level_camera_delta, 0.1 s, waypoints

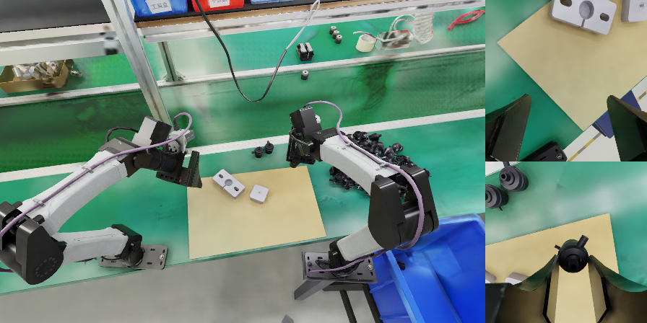R 174 733 497, 1 83 56, 99 8 -13, 33. L -174 699 394, 49 82 30, 83 -35 -43, 86. Camera 840, -1 83 55, 100 1 0

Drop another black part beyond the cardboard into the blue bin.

R559481450497510501479 L500500500500500500501
